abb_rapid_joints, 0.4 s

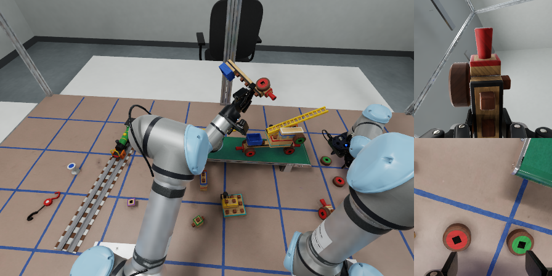R joints 60 -86 119 -132 -91 -138, 496 -503 128, 12 -8 -99, 94 32 8, 73. L joints -108 -136 -89 80 66 79, 613 -87 405, 60 -62 51, 40 -32 -86, 32. Camera -110 57 897, 67 3 -74, 6 -100 1
T_ROB_R: MoveAbsJ [60.5,-85.6,119.2,-131.7,-90.8,-138.4], vmax, fine, tool0;
T_ROB_R: g_MoveTo 72.9;
T_ROB_L: MoveAbsJ [-108.3,-135.7,-88.7,80.0,66.2,78.6], vmax, fine, tool0;
T_ROB_L: g_MoveTo 32.1;

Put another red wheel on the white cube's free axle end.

T_ROB_R: MoveAbsJ [53.2,-79.2,120.8,-131.6,-89.6,-121.2], vmax, fine, tool0;
T_ROB_R: g_MoveTo 72.5;
T_ROB_L: g_MoveTo 0.0;
